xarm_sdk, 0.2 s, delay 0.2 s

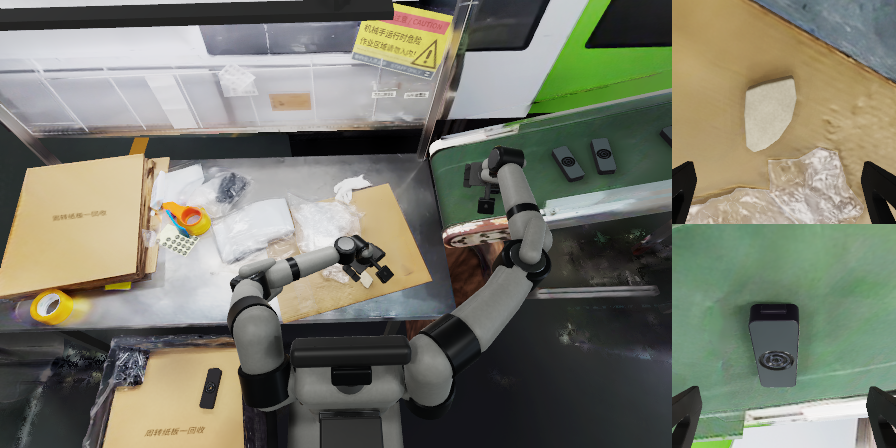R 555 -438 371, 39 -37 -85, 29 92 -26, 89. L 397 -72 98, -7 -5 -100, -68 73 1, 90. Camera -130 16 1290, 51 0 -86, -2 -100 -1
right.set_servo_cartesian([555.2, -438.1, 370.7, -162.7, 27.6, 170.4])
right.set_gripper_position(844)
left.set_servo_cartesian([397.0, -72.3, 98.1, 179.5, -4.7, -137.1])
left.set_gripper_position(845)

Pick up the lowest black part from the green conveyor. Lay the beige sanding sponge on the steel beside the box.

right.set_servo_cartesian([566.7, -453.3, 347.0, -162.2, 29.5, 171.9])
right.set_gripper_position(681)
left.set_servo_cartesian([396.4, -79.8, 74.2, 179.8, -4.9, -137.6])
left.set_gripper_position(630)
